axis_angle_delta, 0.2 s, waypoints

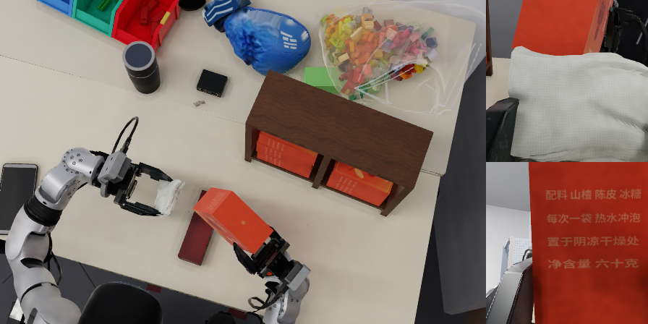R 252 -122 241, 25 62 74, 92 -38 0, 49. L 275 40 232, -5 -100 -2, -99 5 11, 55. Camera 42 -174 1392, 28 8 -96, 30 -95 0

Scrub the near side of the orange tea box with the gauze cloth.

right position: 0.7 -2.2 -0.8; rotation: -0.62 -0.15 -0.77 11.7; gripper: 0.7
left position: 0.1 -0.7 -4.6; rotation: 0.99 -0.10 0.13 12.3; gripper: 1.5
